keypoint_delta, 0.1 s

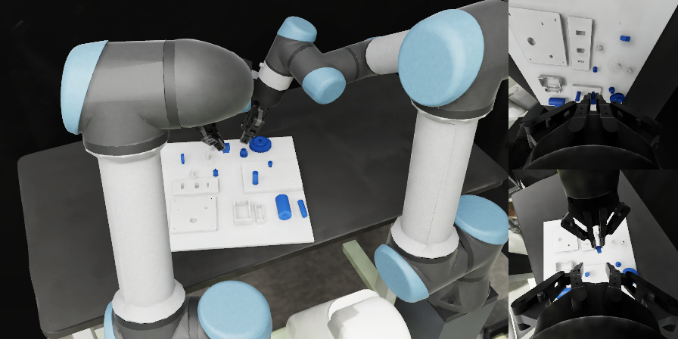R -20 810 1005, -40 92 -3, 4 5 100, 46. L -91 851 1014, 43 90 7, -18 1 98, 10. Camera 974, 0 68 73, 100 0 0

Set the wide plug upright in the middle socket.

R501507493500499495512504502 L500500500502500490498500510
